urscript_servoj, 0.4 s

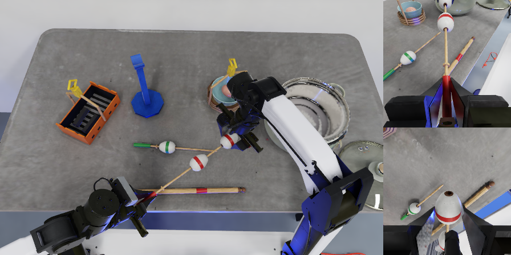R joints 26 105 99 -80 -13 78, 309 -117 150, -6 22 -97, -80 -60 -8, 41. L joints -57 37 26 -25 -4 -1, 151 96 132, 47 -64 -61, -80 -60 0, 13. Camera -6 -1 852, 45 -1 -89, 1 -100 2
servoj([0.4469, 1.8243, 1.7239, -1.3882, -0.2217, 1.3566]) # right
rq_move(136) # right
servoj([-1.0005, 0.6488, 0.4575, -0.4383, -0.0661, -0.0111]) # left
rq_move(218) # left

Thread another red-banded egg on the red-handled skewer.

servoj([0.4618, 1.8182, 1.7152, -1.3816, -0.2183, 1.3729]) # right
rq_move(150) # right
rq_move(255) # left
